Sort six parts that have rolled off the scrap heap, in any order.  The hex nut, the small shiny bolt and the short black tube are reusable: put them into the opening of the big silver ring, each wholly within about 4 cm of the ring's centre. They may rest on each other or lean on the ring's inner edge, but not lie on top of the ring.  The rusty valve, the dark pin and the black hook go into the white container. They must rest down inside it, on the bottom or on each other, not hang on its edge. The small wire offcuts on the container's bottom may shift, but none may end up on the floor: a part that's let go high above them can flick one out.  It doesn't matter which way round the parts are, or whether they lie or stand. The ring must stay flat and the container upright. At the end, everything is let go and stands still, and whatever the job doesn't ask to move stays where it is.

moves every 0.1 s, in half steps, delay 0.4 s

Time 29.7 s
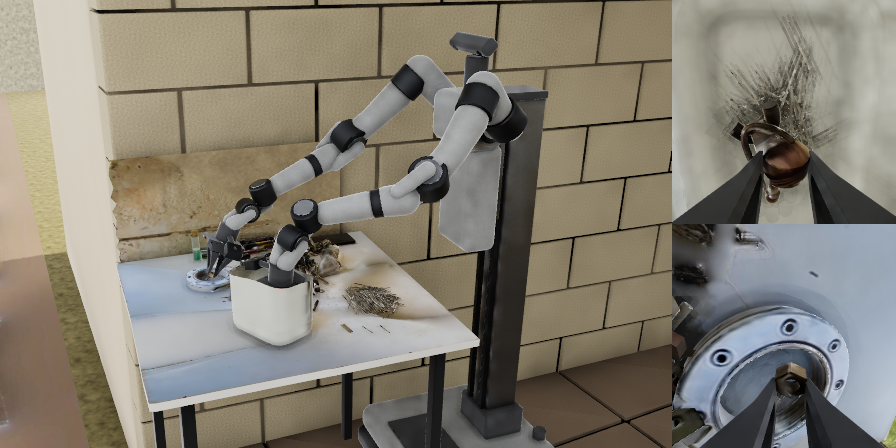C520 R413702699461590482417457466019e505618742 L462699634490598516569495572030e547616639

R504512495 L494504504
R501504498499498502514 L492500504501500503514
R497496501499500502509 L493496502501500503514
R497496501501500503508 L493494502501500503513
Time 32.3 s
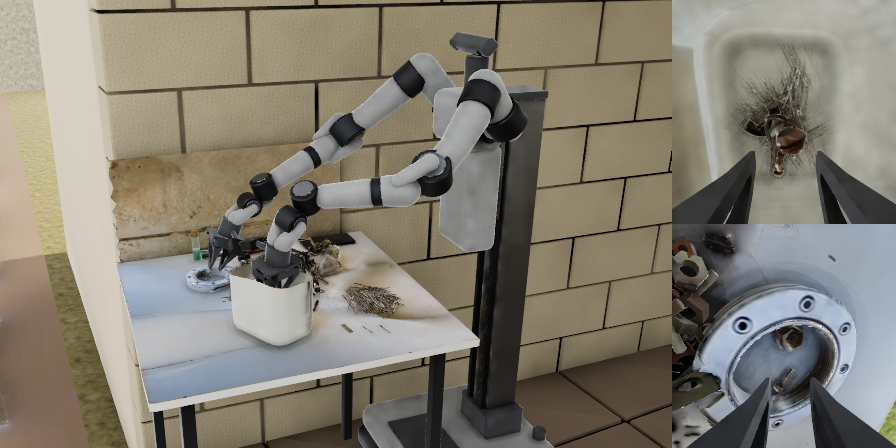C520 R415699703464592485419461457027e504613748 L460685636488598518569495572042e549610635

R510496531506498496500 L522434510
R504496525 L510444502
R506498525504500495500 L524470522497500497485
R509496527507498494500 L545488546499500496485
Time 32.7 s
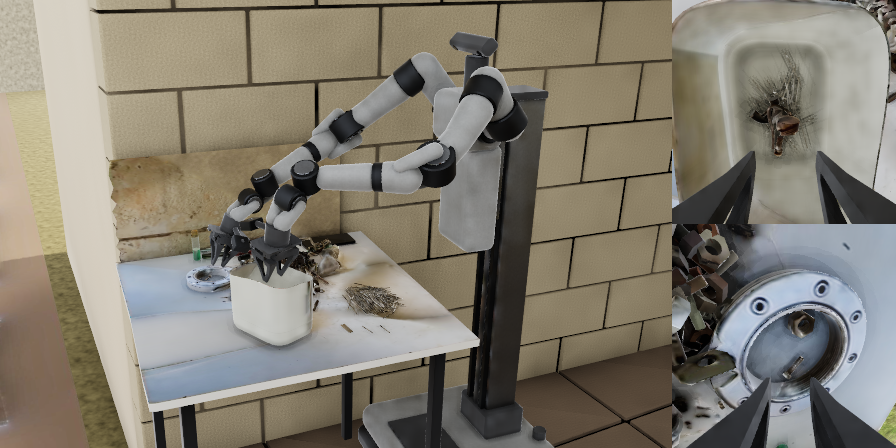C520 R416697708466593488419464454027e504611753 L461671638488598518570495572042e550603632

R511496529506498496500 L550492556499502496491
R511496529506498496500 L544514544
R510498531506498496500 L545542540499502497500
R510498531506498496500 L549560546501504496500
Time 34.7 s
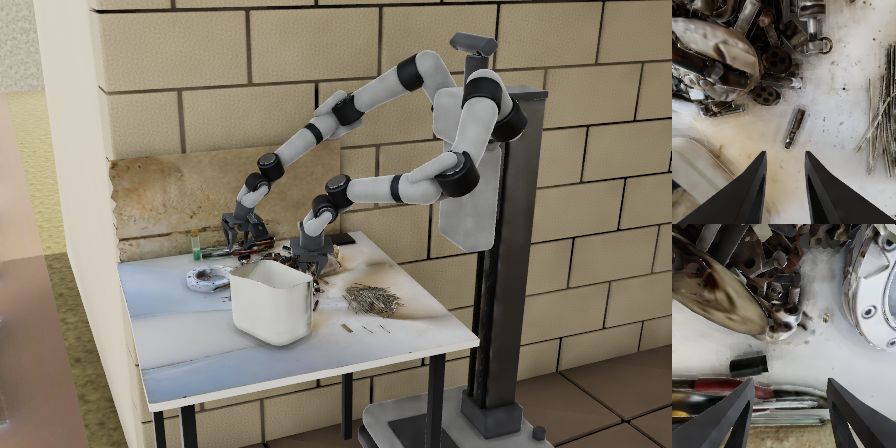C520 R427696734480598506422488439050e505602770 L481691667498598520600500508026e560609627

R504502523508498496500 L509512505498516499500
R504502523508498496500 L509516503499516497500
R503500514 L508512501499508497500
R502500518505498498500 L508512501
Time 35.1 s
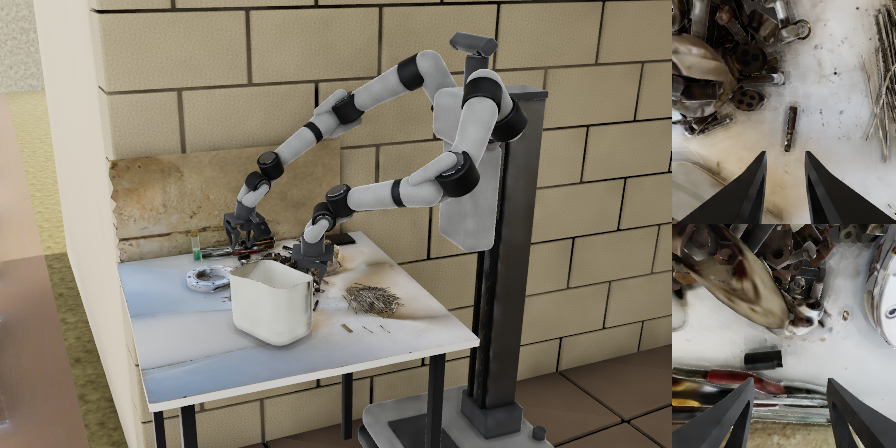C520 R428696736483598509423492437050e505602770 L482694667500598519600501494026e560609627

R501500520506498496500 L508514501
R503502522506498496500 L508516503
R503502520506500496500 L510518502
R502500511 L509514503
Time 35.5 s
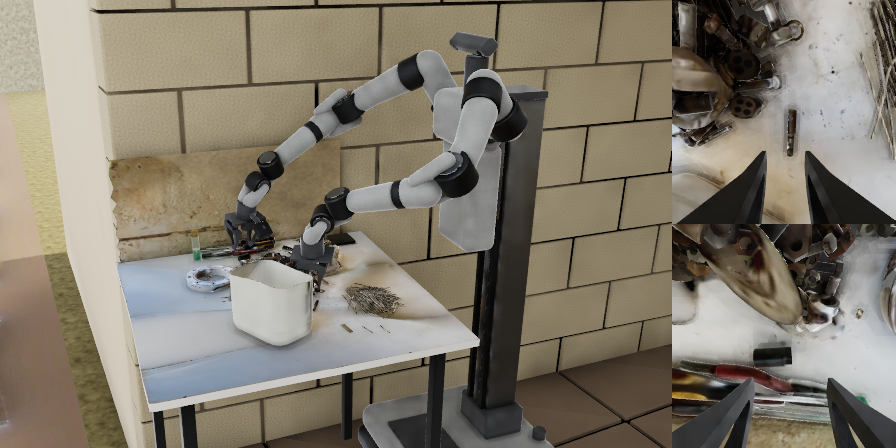C520 R429696738484598512424496435050e505601770 L482695667501598518599501487026e559609628

R500500511 L510512502
R499500508 L508510501
R500500506 L508510501
R499500508 L508508501
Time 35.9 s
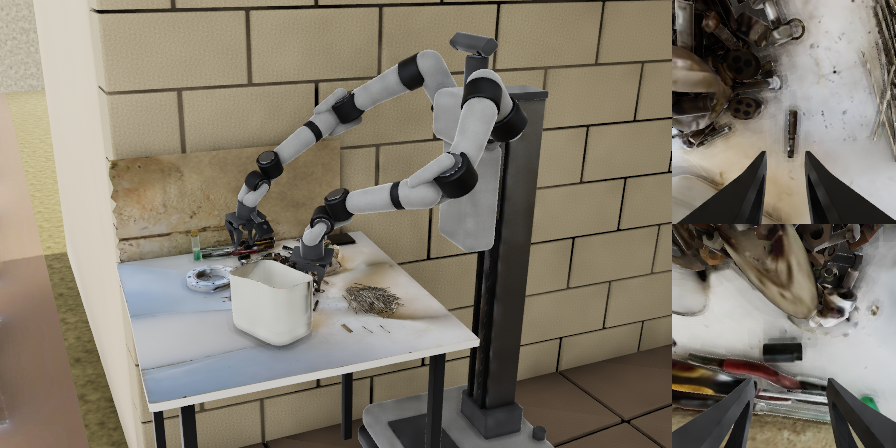C520 R429697740486598514424499435050e505601770 L482696667501598518599501488026e559610628

R499500508 L510508502
R500500506 L508506503
L504504499
L501502498
hold
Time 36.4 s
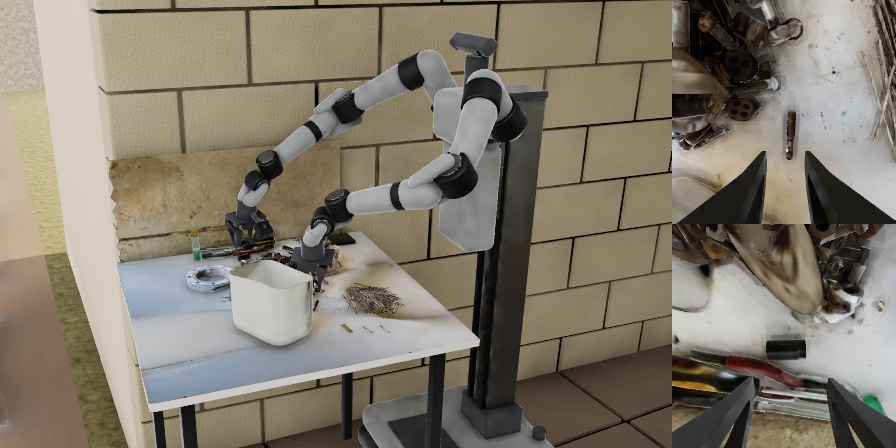C520 R429697741486598515424499435050e505601770 L483697667502598518599500487026e559610628

R501512498 L502510501
R503522499 L502522501500502500500
R502528494 L502530501
R506532489 L503530503500504500500
R503528491 L501524504
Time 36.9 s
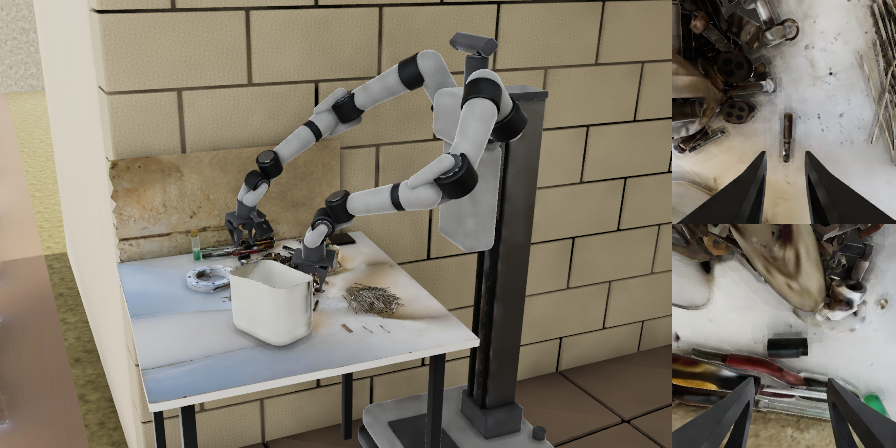C520 R429697742486598516424500435050e505602769 L483698667502598518599501487026e559611628

R501522492 L501520504
R498514493 L499512502
R498512495 L499510502
R496512494 L499510504
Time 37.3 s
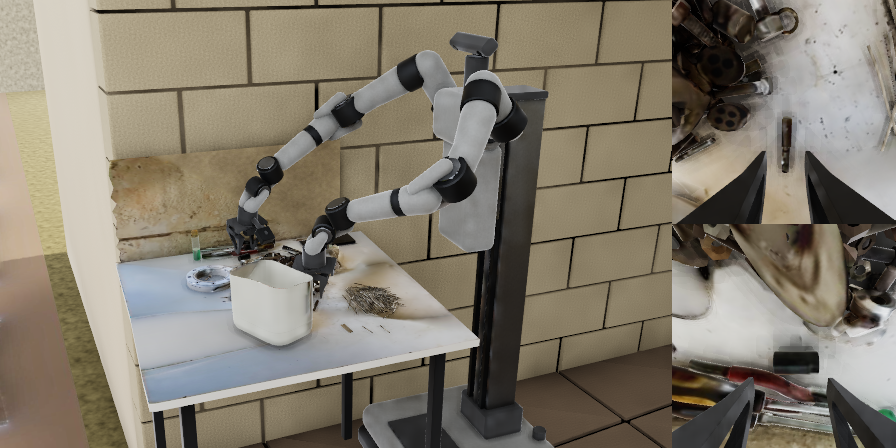C520 R430702742487598517424501435050e505604768 L483703667502599517599501485026e559613629

R497514497 L499512502
R500510494 L499506502
R500510494 L497506501
R498508495 L497508501
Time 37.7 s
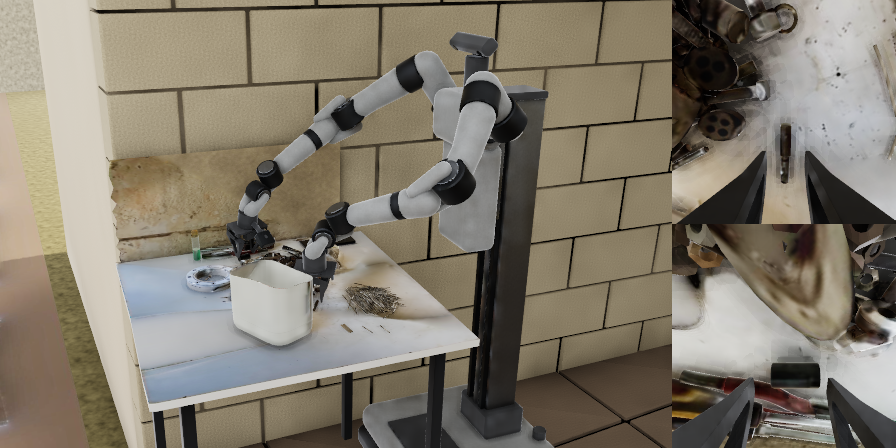C520 R429705743487598517424501435050e505606766 L483705667502599517599500485026e558614630

R498508495 L497506501
R499508496 L497504503
R498506495 L495502502
R498504493497500501460 L497502503500500500473
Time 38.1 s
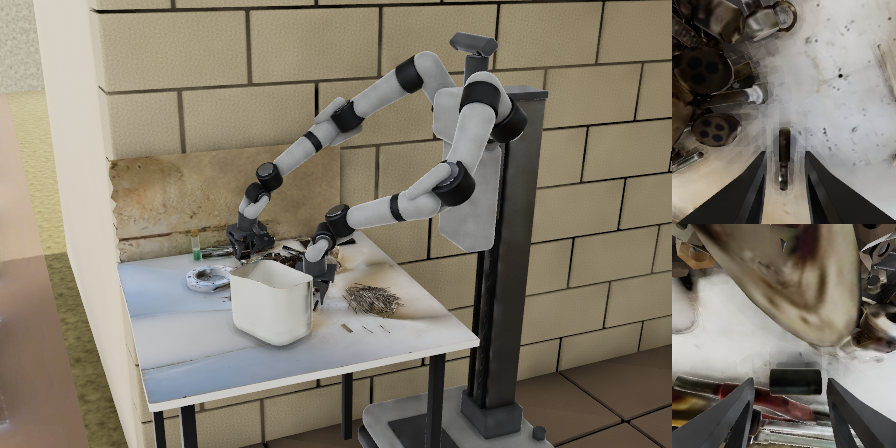C520 R429706743487598517424501435050e505607765 L484707667502599517599500485026e558615630

R498502493497500501460 L496500501500500500473
R500502494499500502463 L496498499500500500485
R500502494499500502468 L498498499500500500493
R498500495497500501468 L499498497500500500493
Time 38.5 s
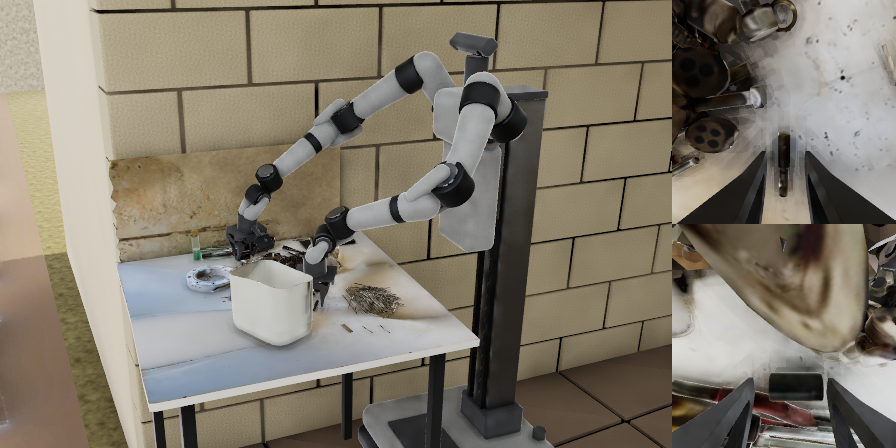C520 R429707743487598517424501435037e505607765 L484708667502599517599500485015e558616631

R498500493497498501468 L498498499500500500493
R501502496
hold
hold
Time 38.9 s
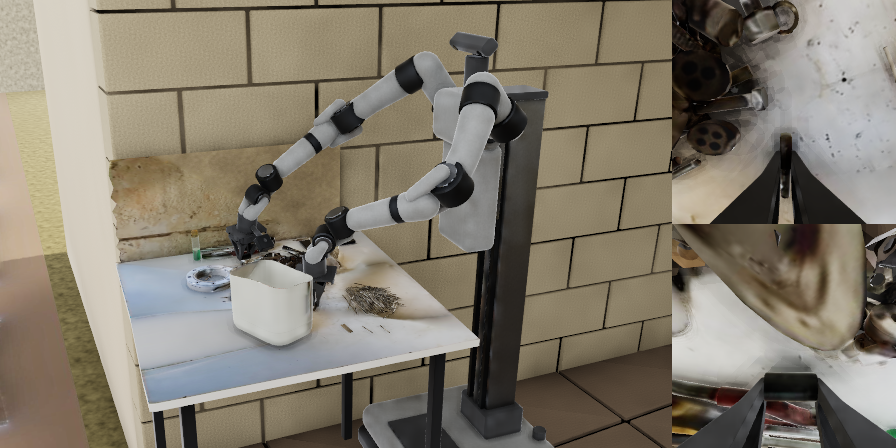C520 R429707743486598517424501435033e505608765 L484708667502599517599500485007e558616631

hold
hold
hold
hold
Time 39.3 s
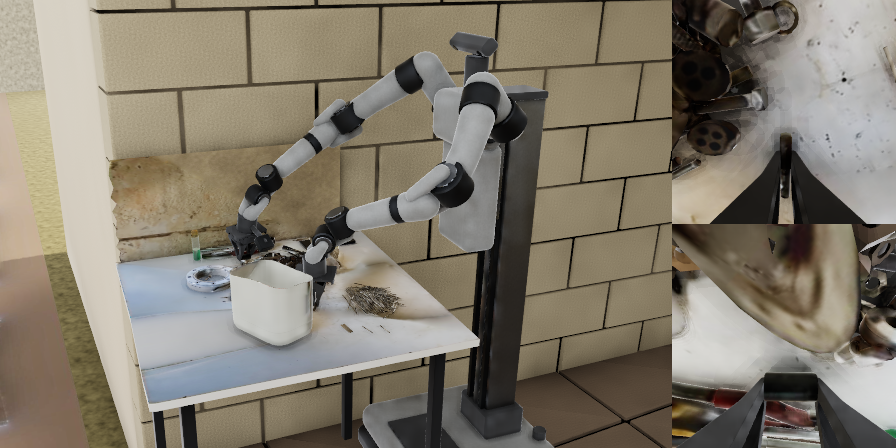C520 R429707742486598516424500435033e505607765 L483708667502599517599500485007e558616631

hold
R501492498497502501490 L501492498
R500484500494506504490 L500482500
R494470498492508505490 L499462497
R489462502493510506490 L492440497
R480464491495508509490 L487430483502488501493
R482476480493506506490 L487426478506478502493
R486486480494506504490 L485434477506478502493
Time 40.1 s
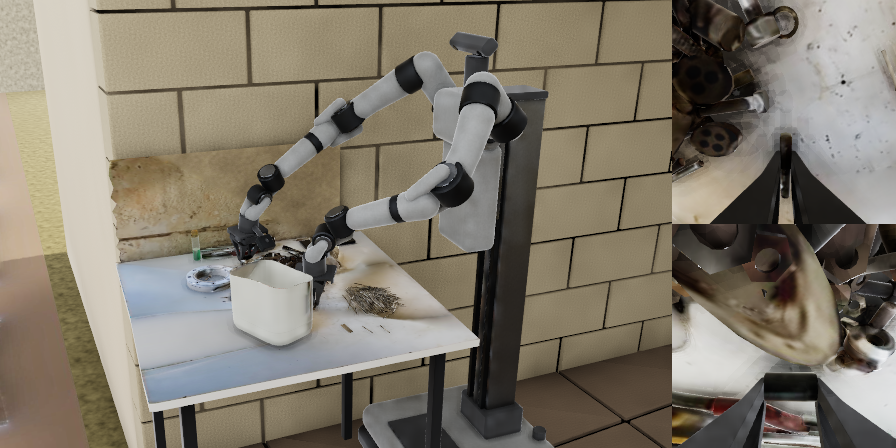C520 R430706740485598512424497435033e505607767 L483705669503598518599501483007e558614630

R487488476494506504490 L481432476506478502493
R482486472494508504490 L480430478506476502493
R484486475494508504490 L482434480506480502493
R484486475494506504490 L477434475505480504493
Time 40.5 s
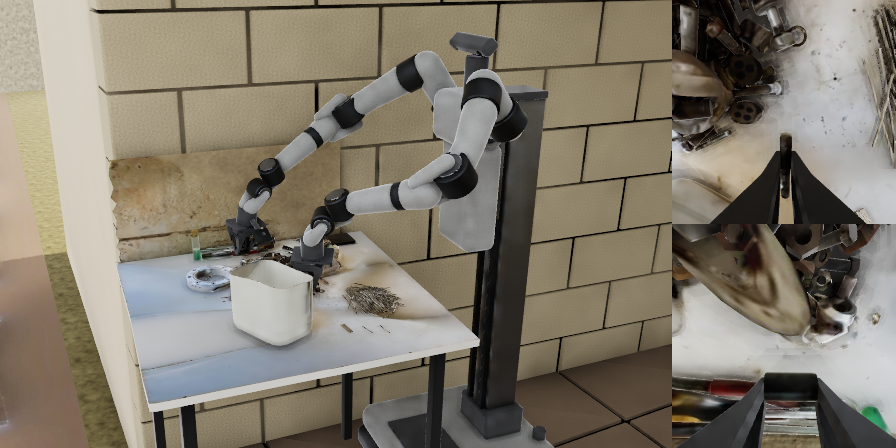C520 R428702738482598510422492438033e505605768 L481693667500598521600502493007e560609627

R483488477494506504490 L477434475506478502493
R482488479494508504490 L477438475504478501493
R485490477494508504490 L470440470506478502493
R483490477494508504490 L466446466508478503493
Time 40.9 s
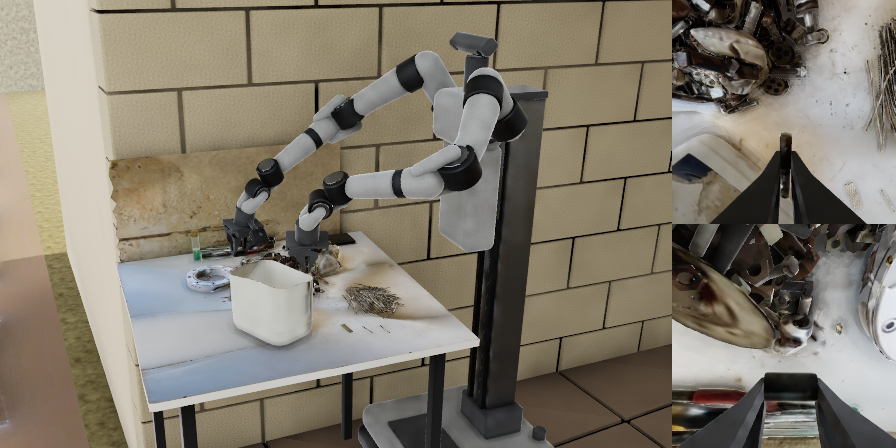C520 R426700733480598507421488440033e504605766 L477681663495597525600503508007e561604625

R484490479494508504490 L464452464506480502493
R482492479494506504490 L459482460504478501493
R483494477494508504490 L453504459506476500493
R484494479496506505490 L456512469508480501493
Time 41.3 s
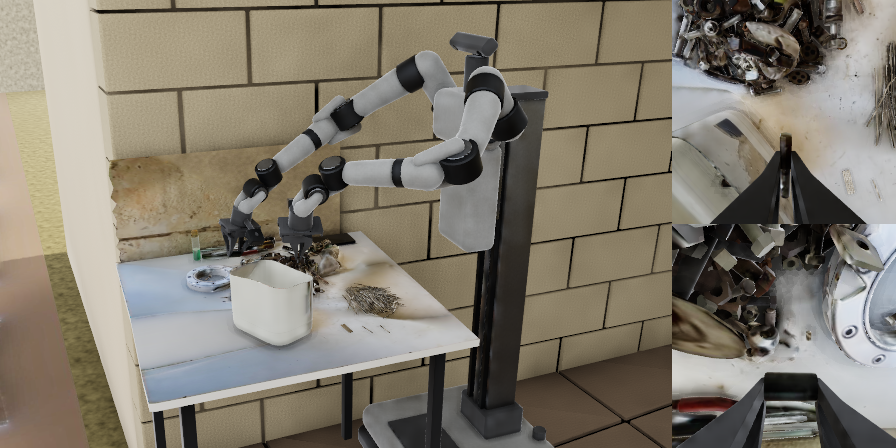C520 R423698727477597503419483443033e504605763 L471670658490595528597504522007e560601624

R487498476496506505490 L466532477508480501493
R483498477494508504490 L467552479508478503493
R485498484496506505490 L474550484506482502493
R484498475496506505490 L480550486508478503493
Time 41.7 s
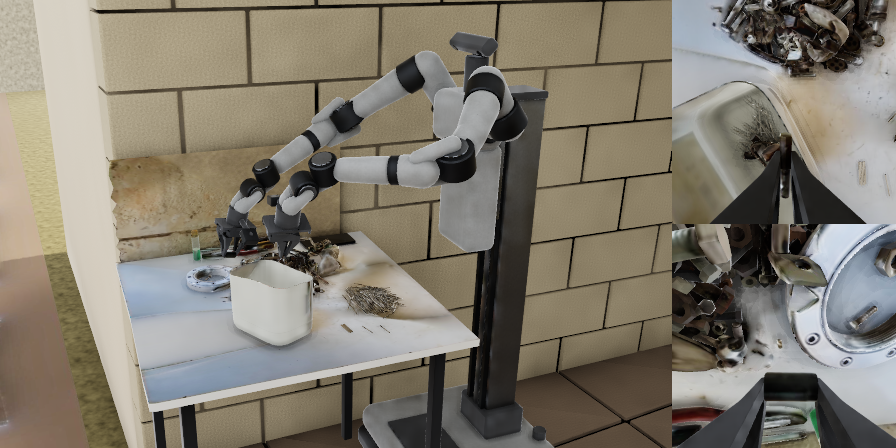C520 R421697722475597500418479447033e504606760 L462668648485595529593504538007e558602626

R481500470494508504490 L475548487509474503493
R481504463492508505490 L479552488509470503493
R485506460492506505490 L488552493510468502493
R487512465492506504490 L490542498510470502493
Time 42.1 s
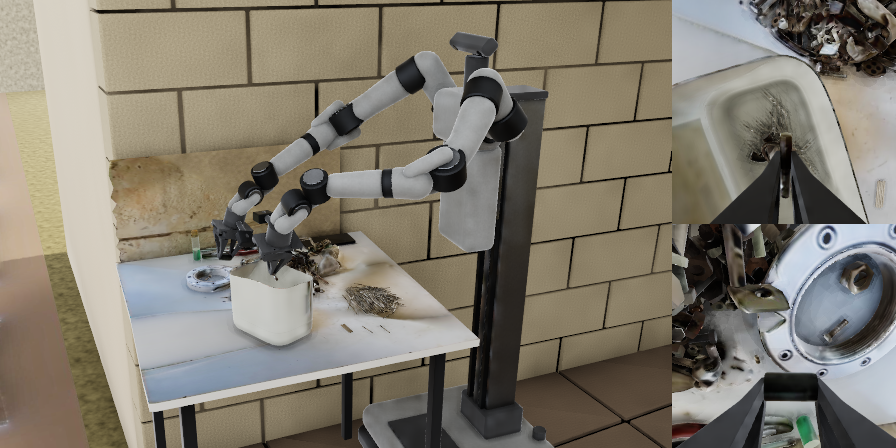C520 R417697716471596497417473451033e503608754 L456678643478593530585503552007e554609630

R488512468494506504490 L494534500512472502493
R493514472494506504490 L497530503508484501493
R499518474492506504490 L501528503503494499493
R497520484492506504490 L499522504
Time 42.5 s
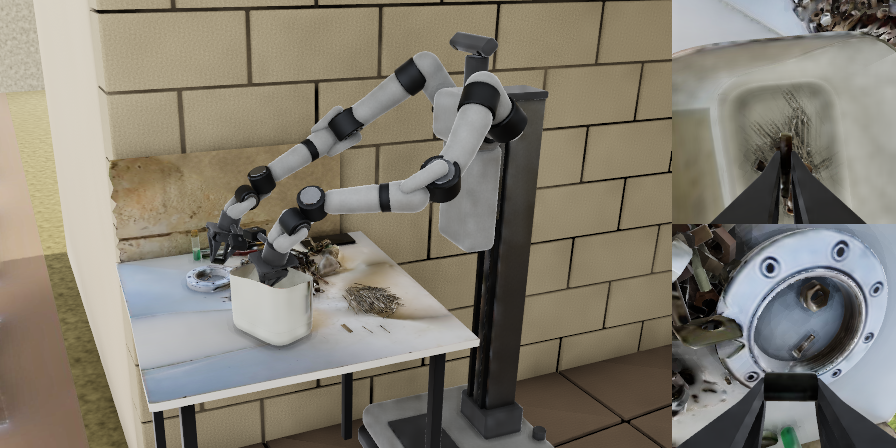C520 R413697710467594493416468456033e504610748 L453686641471591530574502567007e552615633

R496518488492506504490 L495518502
R498514487492506505490 L497516501
R500512487492504504490 L499514502
R501512498495506502490 L498512499
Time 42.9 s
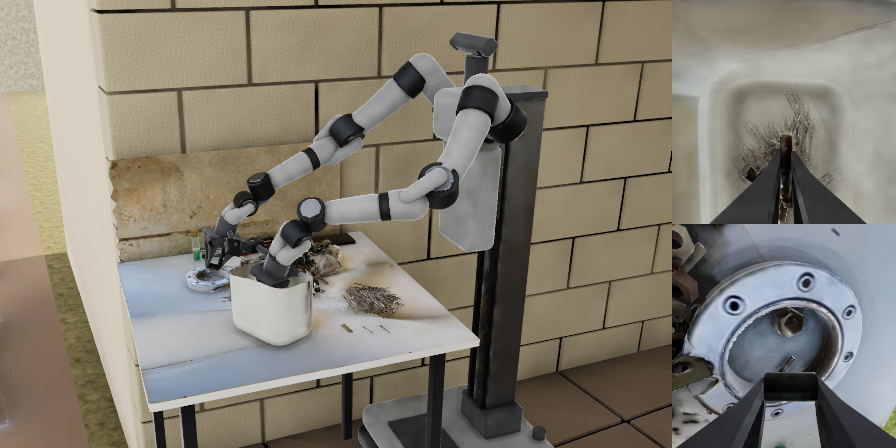C520 R411701706463592490416462461033e504615743 L453693641469590530569499572007e552619635

R499506502 L496506499
R499506502497504501490 L496506499
R497506501497504503490 L496506501
R500510500497504503490 L497510501
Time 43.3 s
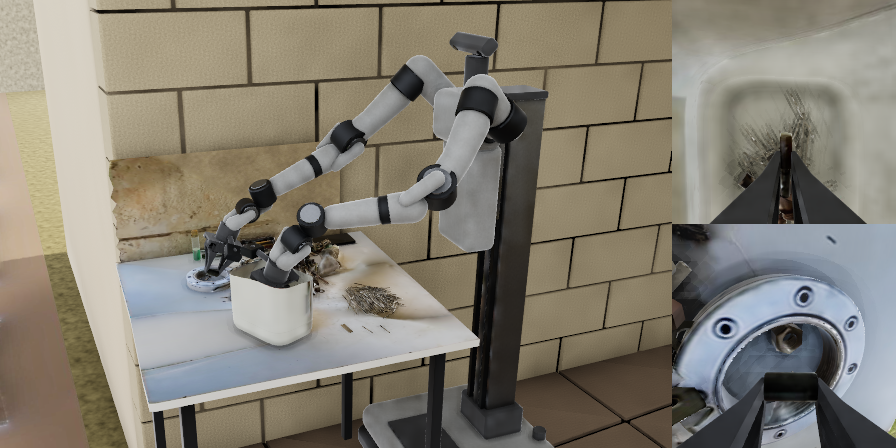C520 R411703705460591487416458466033e505618743 L453695641469590530569499572007e551620636

R498508499497504503490 L497510501
R496502499497502501514 L498504499501500503514
R499498497497502501509 L498500499501500503514
R499496496500500500508 L499498497499500502512
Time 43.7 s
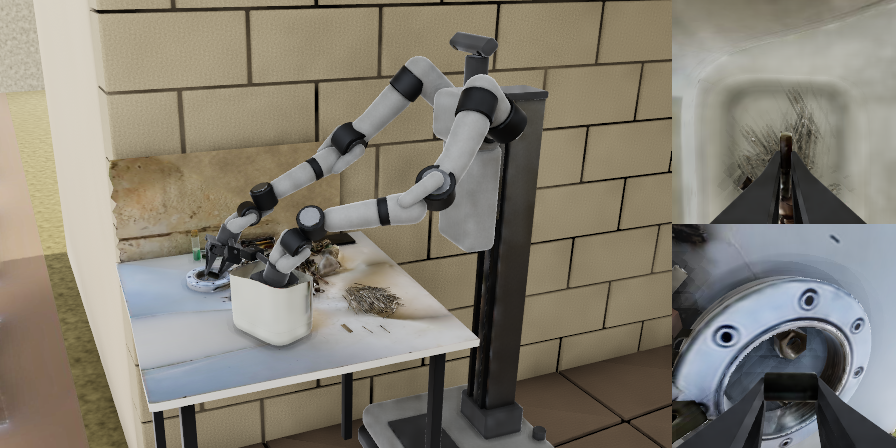C520 R412705704459590486416457467033e506620743 L453697641469590530569499572007e551620636

L498496499
R496496505 L498496499
hold
hold
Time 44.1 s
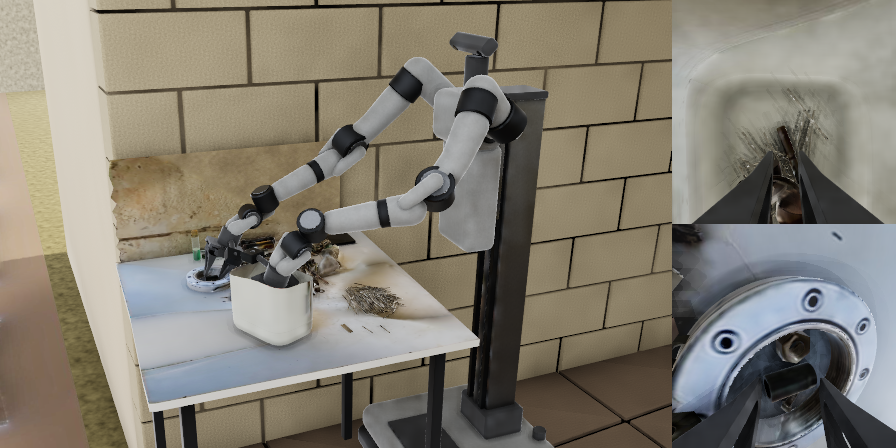C520 R412706704458589485416455468040e506621743 L453698641469590531569499572019e551621637

hold
hold
hold
hold
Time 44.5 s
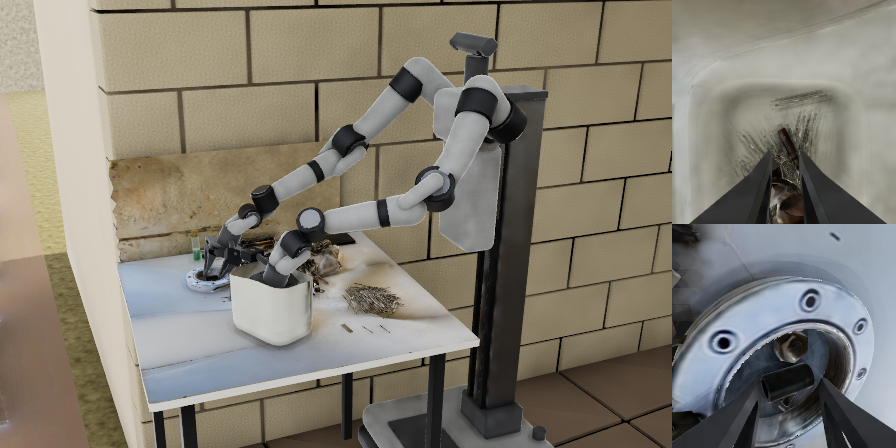C520 R411705704458590486416455468040e506621743 L453697642468590531570500572019e551621637

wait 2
R500486500 L499486497
R500472500 L499472497
R493454506 L500448500
R487446519 L501428498
R491444518 L498418499
R498442512 L500420500
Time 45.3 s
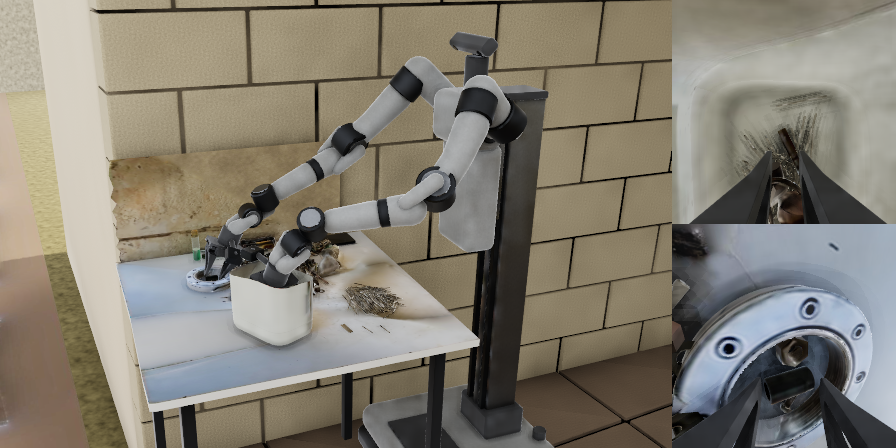C520 R413702702460590484416457468040e505617745 L453695642468589531569500572019e552619635

R507448515499502502531 L506424502
R513452524499502502531 L509424503
R516456525500502500519 L511424504501500498540
R516456525 L513426505501500498540
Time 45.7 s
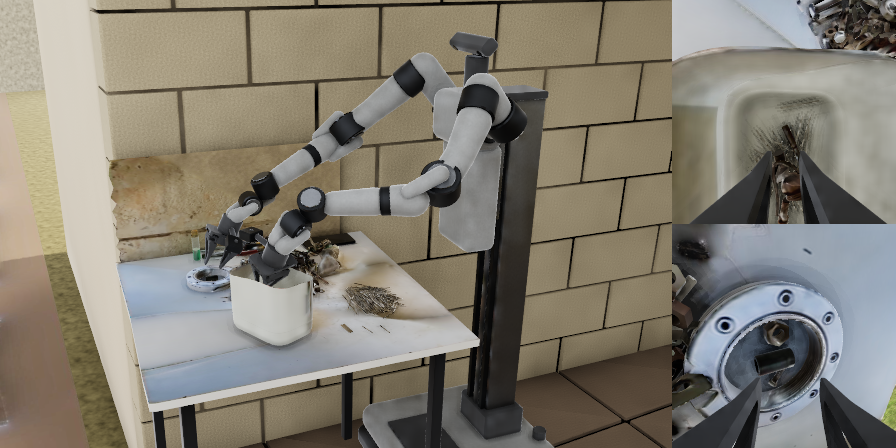C520 R413694702459590485416456468040e504611751 L452681641467589531569501573019e554615632

R518458521 L513438505499502497539
R519460518 L513448505498502499519
R512478515 L509474505501502498508
R502492511 L505494504
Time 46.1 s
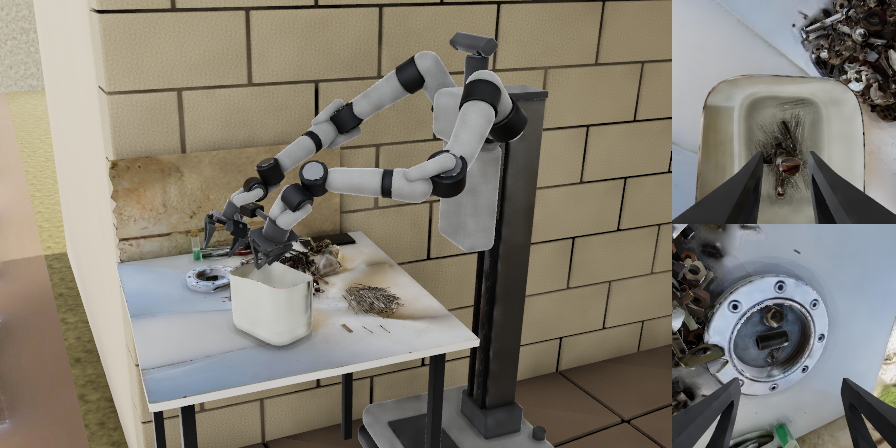C520 R417683705458589484416455469070e504605762 L454665642467589531569500573056e556608628

R502502507 L506504502
R503504503 L503502503
R503504503 L503502503
L503502503
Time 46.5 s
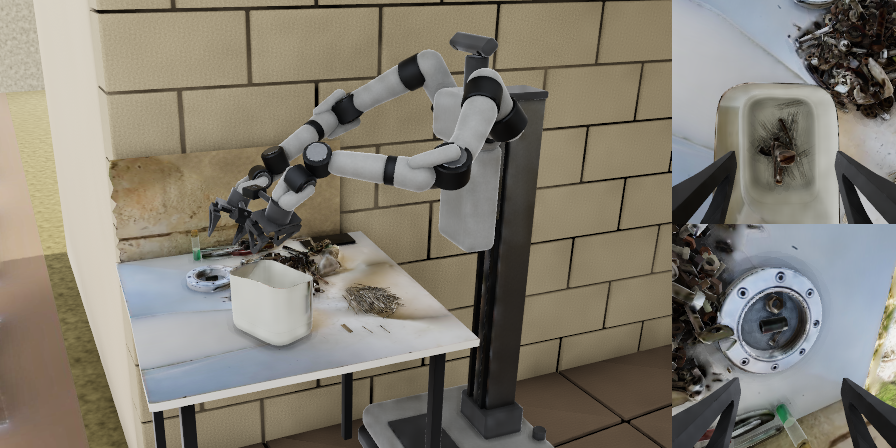C520 R419679707458589485416455469070e504601766 L455659642467589531569501572069e557605626

hold
hold
hold
hold
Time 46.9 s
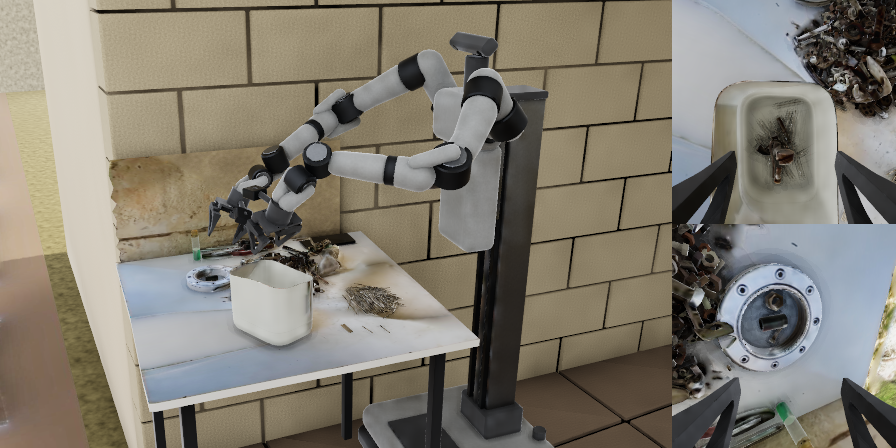C520 R419679707458589485416455469070e504601766 L455660643467589531569500572069e557605626

hold
hold
hold
hold
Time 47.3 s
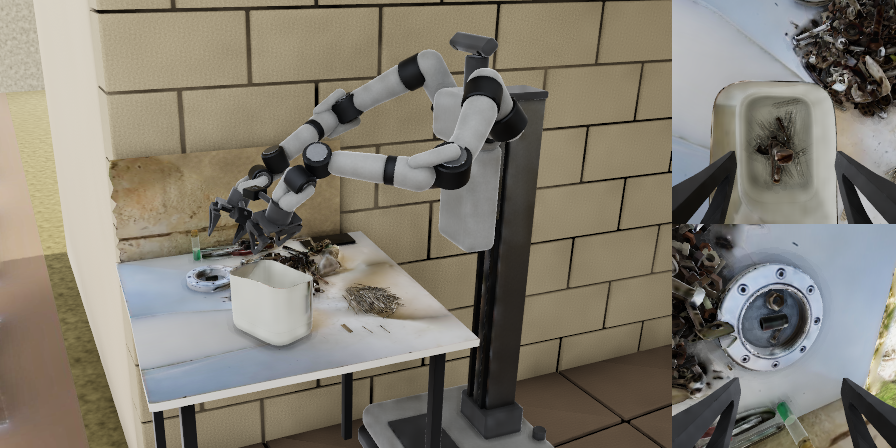C520 R419679707458589485416455469070e504601766 L455660643468589531570500572069e557604626

hold
hold
hold
hold
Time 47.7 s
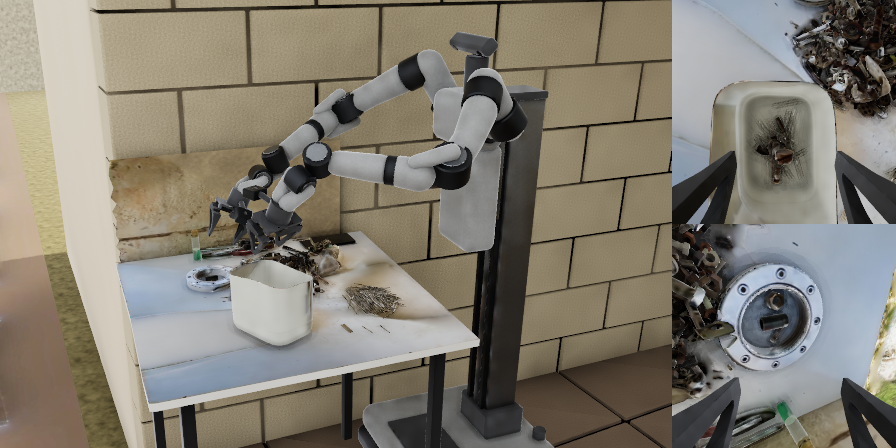C520 R419679707458589485416455469070e504601766 L455660643468589531570500572069e557604626

hold
hold
hold
hold
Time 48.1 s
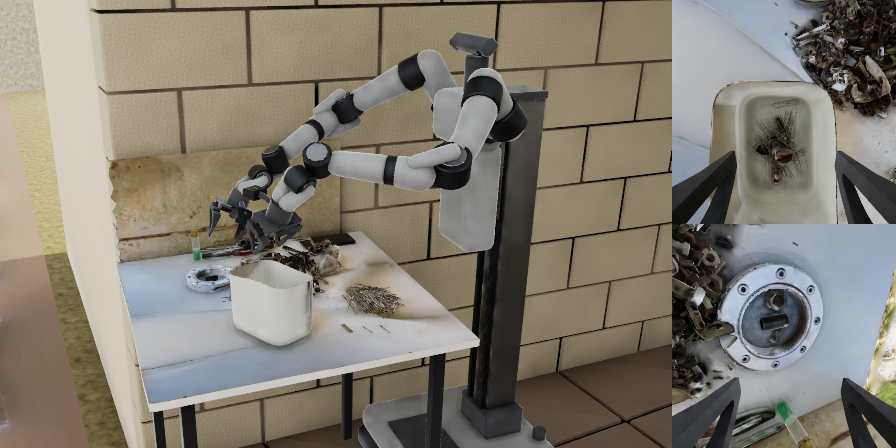C520 R419679707458589485416455469070e504601766 L455660643468589531570500572069e557604626

done
